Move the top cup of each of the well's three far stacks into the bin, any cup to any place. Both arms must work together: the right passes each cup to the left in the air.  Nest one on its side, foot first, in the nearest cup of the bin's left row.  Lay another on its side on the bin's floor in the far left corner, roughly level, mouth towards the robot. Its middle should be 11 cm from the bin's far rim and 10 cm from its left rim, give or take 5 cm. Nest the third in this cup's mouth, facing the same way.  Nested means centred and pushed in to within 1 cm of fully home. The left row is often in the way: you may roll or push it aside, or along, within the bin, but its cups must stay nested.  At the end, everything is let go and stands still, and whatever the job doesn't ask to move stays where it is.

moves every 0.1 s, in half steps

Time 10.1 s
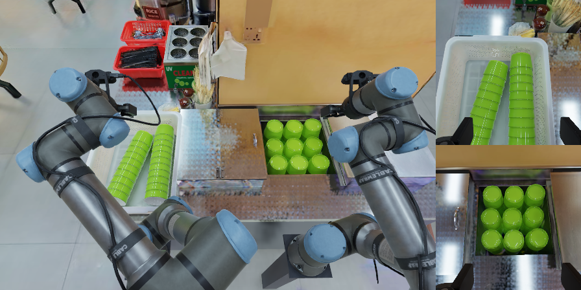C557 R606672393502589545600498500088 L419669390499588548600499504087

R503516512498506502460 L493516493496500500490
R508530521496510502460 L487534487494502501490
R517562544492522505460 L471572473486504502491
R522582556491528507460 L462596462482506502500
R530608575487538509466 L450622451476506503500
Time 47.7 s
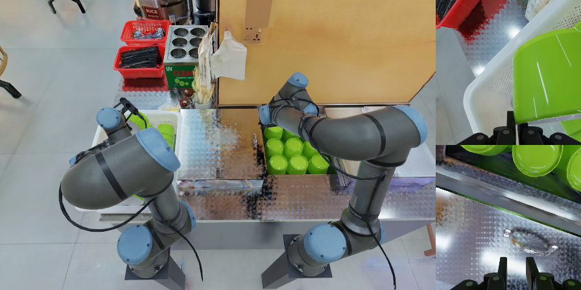C557 R559755447470596499534510407022 L389731433476578557573554458006

R613596572501500450500 L347538499495438529494
R602596567501500456500 L371562502496450523494
R591596562502500464500 L394582508498462518494
R566592547502500478500 L435602513499480510494
R548588537501500488500 L458606517501490506494
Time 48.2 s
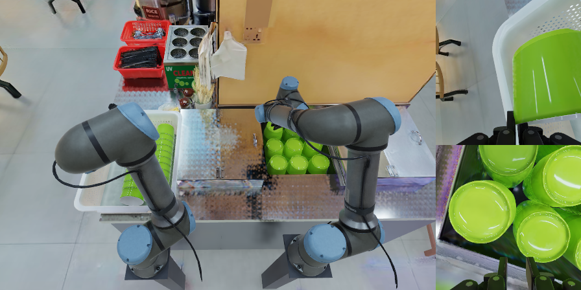C557 R578774460499600500536501407022 L365745434448574544574564480006

R527570523 L482586516
R518554518 L487562511
R509526507 L493526507
R504512504 L496512502
hold
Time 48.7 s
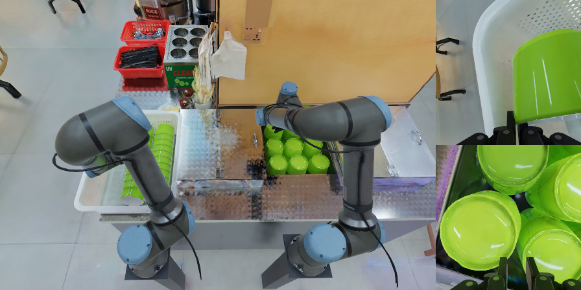C557 R582785463500600500536500407022 L363758436447573543574564481006

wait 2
R510504503 L498512504
R519508506 L497524506504500500494
R527512511 L497544508506500499494
R527514511 L499554508508502499494
R525516509 L498562504
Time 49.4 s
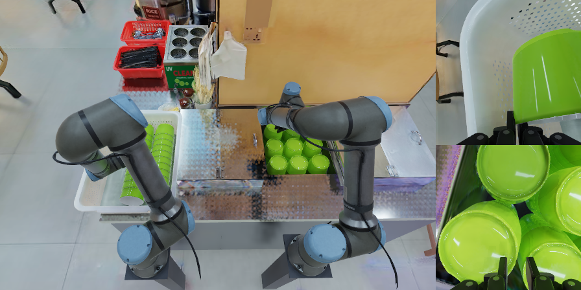C557 R586787465500600500536500407022 L362766437448572546574565483006

R521516508 L498558502
R513514505 L500544500
R506514503 L500530500
R500514500 L500518500
R500514498 L498516502
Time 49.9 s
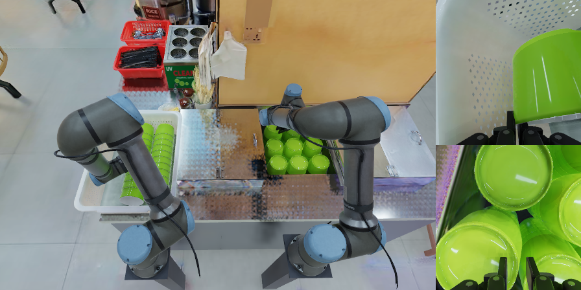C557 R588790466500600500536500407022 L363775437448572546574565483006

R500508498 L498508502
R500504498 L498504502
hold
hold
R500502500498500500478 L500498500500500500514
